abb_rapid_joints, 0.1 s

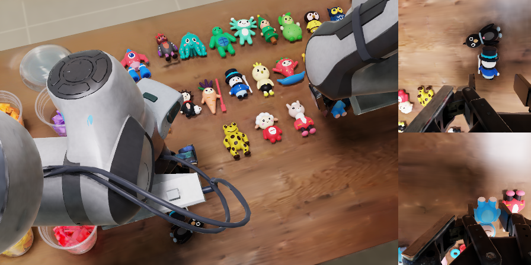R joints -4 2 -1 -156 4 160 -12, 399 -339 54, 1 3 -100, -7 100 2, 38. L joints -29 -2 -15 -155 -26 159 -16, 313 1 93, -1 -20 -98, 6 98 -20, 53. Camera -20 44 864, 47 -14 -87, -28 -96 0
T_ROB_R: MoveAbsJ [-3.9,2.4,-1.4,-156.4,3.8,159.7,-12.3], vmax, fine, tool0;
T_ROB_R: g_MoveTo 37.7;
T_ROB_L: MoveAbsJ [-28.6,-1.9,-14.8,-154.7,-26.4,159.1,-15.9], vmax, fine, tool0;
T_ROB_L: g_MoveTo 52.6;

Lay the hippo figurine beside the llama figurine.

T_ROB_R: MoveAbsJ [-3.9,8.2,-1.8,-153.7,2.6,162.0,-11.0], vmax, fine, tool0;
T_ROB_R: g_MoveTo 0.0;
T_ROB_L: MoveAbsJ [-28.5,-2.1,-14.8,-155.0,-25.1,158.5,-16.8], vmax, fine, tool0;
